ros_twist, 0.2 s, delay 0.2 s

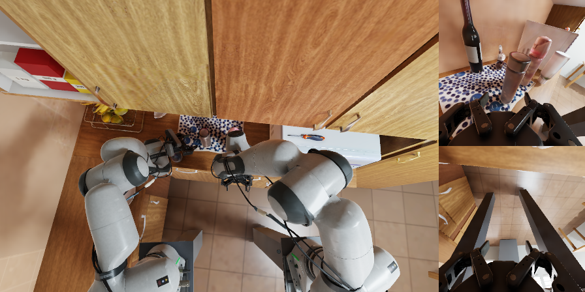R 297 -29 254, -59 -4 -80, -6 -99 9, 89. L 596 200 147, 37 -78 -50, -81 -54 23, 89. Camera 204 63 1457, 26 -1 -96, -3 -100 0

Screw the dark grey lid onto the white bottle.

right_twist: {linear: {x: 0.098, y: -0.078, z: -0.052}, angular: {x: -0.12, y: 0.14, z: 1.56}}
right_gripper: {position: 0.089}
left_twist: {linear: {x: -0.062, y: 0.073, z: 0.023}, angular: {x: 0.31, y: 0.92, z: 0.86}}
left_gripper: {position: 0.089}
